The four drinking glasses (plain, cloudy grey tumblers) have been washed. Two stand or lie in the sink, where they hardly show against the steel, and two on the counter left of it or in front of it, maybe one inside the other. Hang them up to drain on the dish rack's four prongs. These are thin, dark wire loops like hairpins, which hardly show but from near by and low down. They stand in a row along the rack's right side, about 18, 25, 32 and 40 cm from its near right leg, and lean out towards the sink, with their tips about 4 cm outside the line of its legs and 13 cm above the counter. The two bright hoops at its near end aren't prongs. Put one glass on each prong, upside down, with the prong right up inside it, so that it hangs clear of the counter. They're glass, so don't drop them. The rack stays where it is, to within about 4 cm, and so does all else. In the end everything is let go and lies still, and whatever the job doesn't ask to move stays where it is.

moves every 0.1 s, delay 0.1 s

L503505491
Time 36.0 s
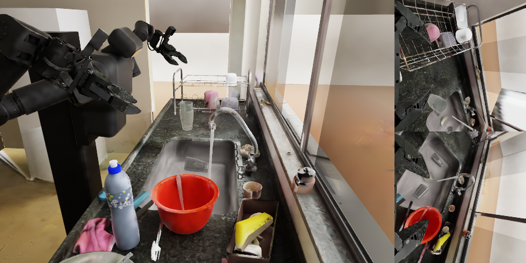C522 R464559429578558524530499405095e350555431 L484562645570559461453498412095e375560665

L506511483
L509519470505509498500e496499498
L512524461511518496500e497499499
L512532451514523498494
L514532443515526497494
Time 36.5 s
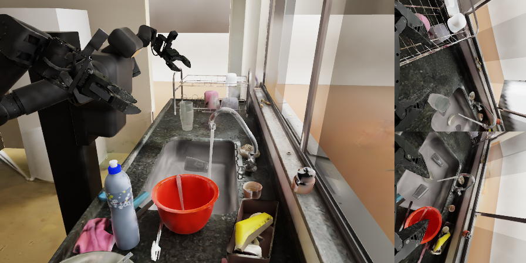C522 R464559429578558524530499405095e350555431 L489569632567560456439510421095e377560666

L513530439515527498495
L511527438516528499500
L511521437517529499500
L509518435516530500500
L509514435516531500500
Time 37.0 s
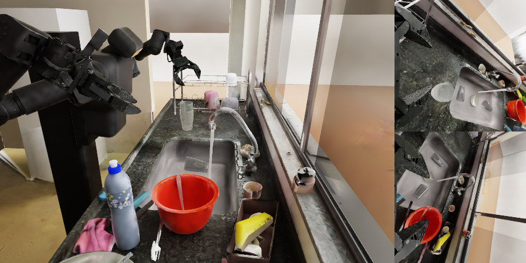C522 R464559429578558524530499405095e350555431 L497581602546572448412532466089e399552673

L509512436517531501500
L509514437516531502500
L509516437515532502500
L508524440514531503500
L508530442513531504500
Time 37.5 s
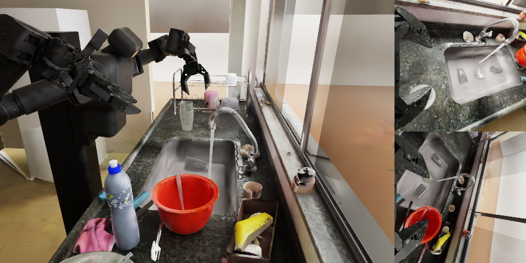C522 R464559429578558524530499405095e350555431 L502588569517587454410533529089e444542666

L508538447512530504500
L510543451511528504500
L509549456510528504500
L510551459509528504500
L509554463509528504500
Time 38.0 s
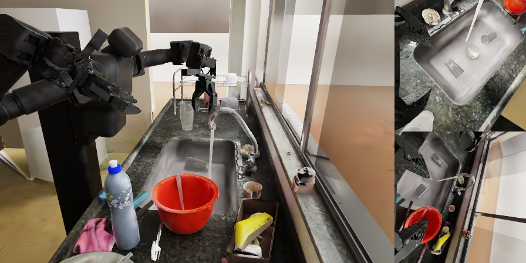C522 R464559429578558524530499405095e350555431 L507607543491595471440518578089e474544639

L510555465509529503500
L508553470508530503500
L506551474507531502500
L504541484506528501500
L501533490506525501500
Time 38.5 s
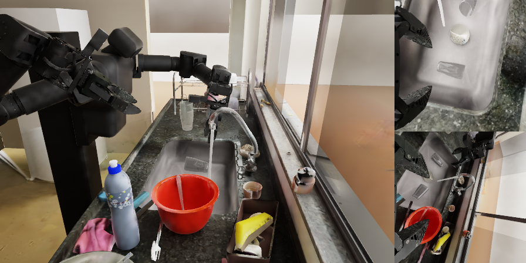C522 R464559429578558524530499405095e350555431 L511632527478597494493505600089e486555605

L500525496504515501500
L497522498502507501500
L499512501
L499505500
hold
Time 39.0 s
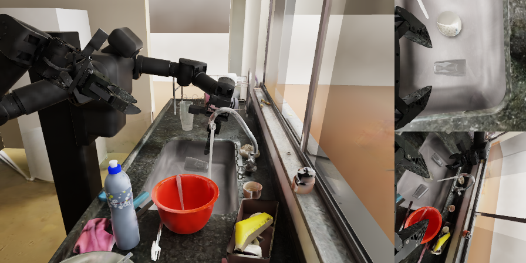C522 R464559429578558524530499405095e350555431 L510642525477597503513500599089e485561589

hold
hold
L497510503
L495520505
L493528506
L492531505500499500500
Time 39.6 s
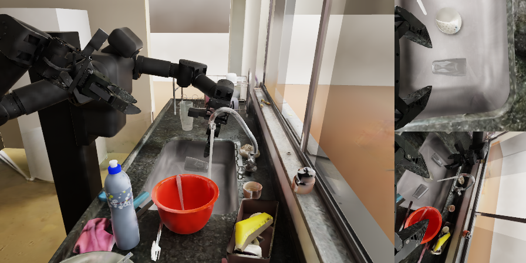C522 R464559429578558524530499405095e350555431 L509647526477597503514500599089e484563589

L491532504e496517504
L490531504
L491525500
L495519501
L497510501500500500460
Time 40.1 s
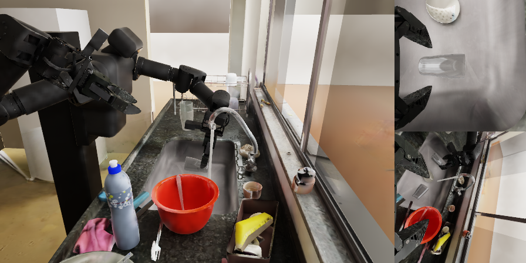C522 R464559429578558524530499405095e350555431 L506662527477597503513500599089e483570590

L499504501500500500460
L500501500500500500460
L500501501501500500466
L500500501501500500480
L500500501500500500482
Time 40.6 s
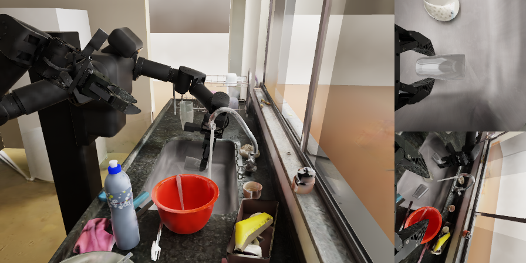C522 R464559429578558524530499405095e350555431 L505663527477597503513500599051e482571590

L500500500500500500482
L500500500500500500482
hold
R502507503497497503500 L501490501
R504514506494494506500 L502480501
R510528514491491509500 L509463503501498498490
R513538518489489511500e511480490 L514452507503496495490
R516549522488487514495e519476485 L522445517509490489490
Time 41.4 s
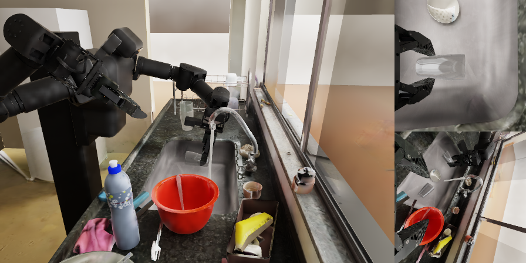C522 R466566432570567524539492408095e354551428 L506654530478597506510497599051e484566594

R518556523487486516495 L526442524515485484490
R520558526487483517500 L528442528517485483490
R521557525486482517500 L529445531518486483490
R521559523487482517500 L531448536519486483490e500452496
R520560523488481517500 L530449537519486483490e497450491
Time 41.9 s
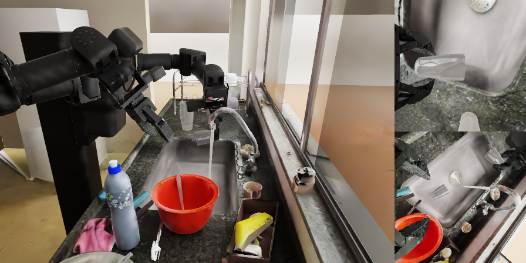C522 R477592441544588519564484425090e374542417 L520628545499595532479469593051e486548601

R517562520490482516500 L532450544522487481490
R515562520492484515500 L530453545522488481490
R512563518493485514500 L528458547521490482490
R511563517492484513500 L528460549521492482490e489461484
R506558514492484513500 L530460553522494481490e489465487
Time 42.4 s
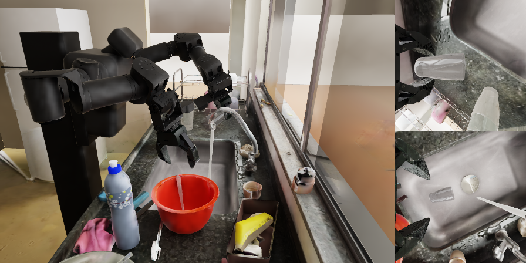C522 R487621447517598509586490449090e406546412 L534606568515573566447449568051e484530596

R503551512493484512500 L531459553521496480490
R501538506495489509500 L530462553518498481490
R499529504497493506500 L530464551515500482490
R500515501499497503500 L532464550513502483490e492481505
R498505501 L534464549512503483490e493482505
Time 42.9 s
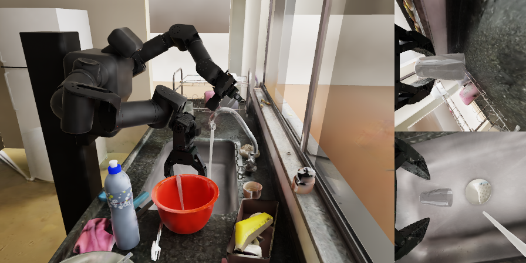C522 R489641451501600501595500468090e421554415 L550588595532540586428452550051e481519596

L535461548511504481490
L534465548509504481490
L529473546507504482490
L524480543505504483490
L514494534503502491490
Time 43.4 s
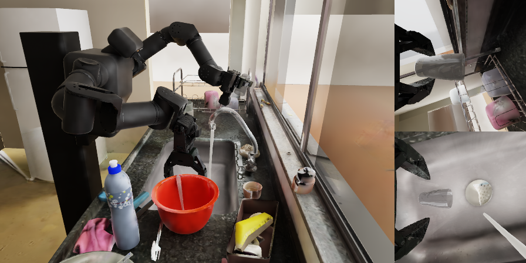C522 R489642451500600501595500469090e422554416 L568572618549513587419470550051e479515601

L506504526
L502504512
L501499504
L501498499
L501499499
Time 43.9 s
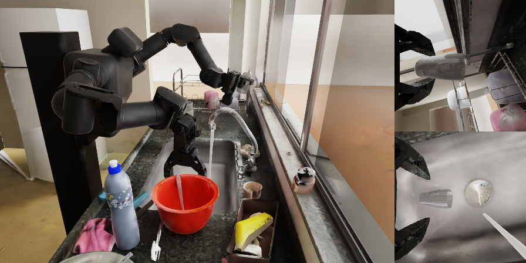C522 R489642451500600501595501469090e422555416 L571573627550509586418473550051e480517605

L501499499
L501498499
L501498499
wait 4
R499511499499501499500 L499509501
R499521499499503499500 L497519503
R496530501 L495528505
R498532500 L494530505
R497534501 L494530506
R496534501 L494530506
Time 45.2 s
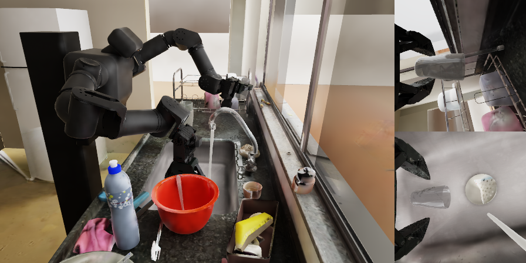C522 R490653450502600500594498466090e424558417 L570582628550509586418474550051e482523605

R496528501 L494529506
R496521501 L495530505
R498511501500501501460 L495526505
R498505501500501501460 L495523504
R499502500500500500460 L497514503500500501517
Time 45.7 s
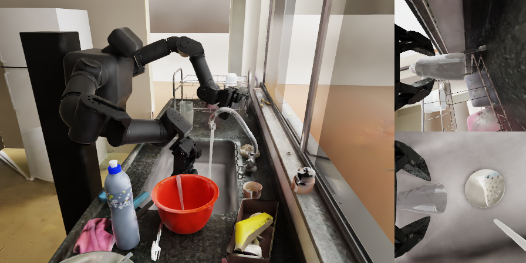C522 R489663451500600501594500465077e425562418 L568594630550509586418474550051e484531605

R499501500500500500464 L498507502500500501517
R499501500500500500471 L499502501500499500514
R499501500500500500471 L499502501500499500506
R499501500500500500471 L498504501
L498504501
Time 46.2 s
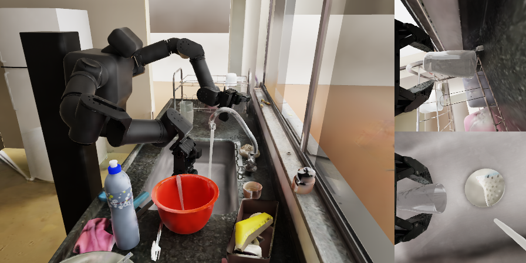C522 R489663451501600501594500465063e426563418 L568596631550508586417475550066e485533604

L498503500
L499502500
L499502501
hold
hold
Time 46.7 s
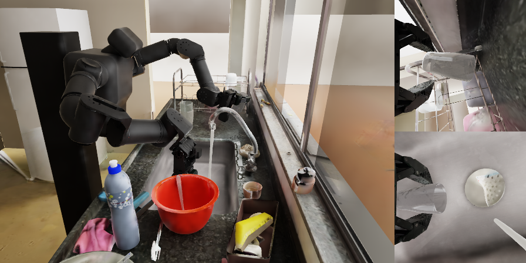C522 R489663451501600501594499465063e425562418 L567597631550509586417474550067e485533604

hold
hold
R499491500 L496493492
R499482501 L492486484
R506470505497491494490 L488474471
R510464509495483489490 L484466465499502500500
